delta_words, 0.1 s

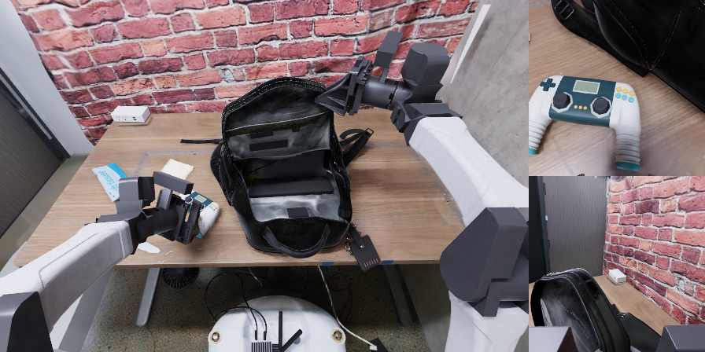R 127 298 528, -87 0 49, 49 -7 87, 22. L -216 571 350, 29 71 64, 91 0 -42, 60. Camera 632, -1 73 69, 100 2 0

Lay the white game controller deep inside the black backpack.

R right 0 tipaway 0 close 3 L right 10 up 14 near 2 tipaway 2 cw 1 tipright 2 close 1
